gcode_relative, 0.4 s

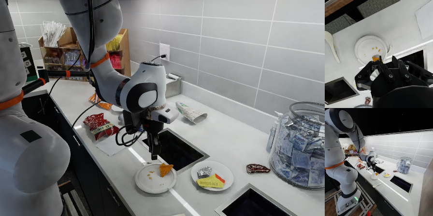R 380 133 71, -1 2 -100, 35 94 2, 43. Camera 57 -417 574, 50 75 -44, 83 -55 0

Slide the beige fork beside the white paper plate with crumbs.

G91 G1 X-17.0 Y20.7 Z-8.5 A-0.7 B0.5 C0.1 S43.7
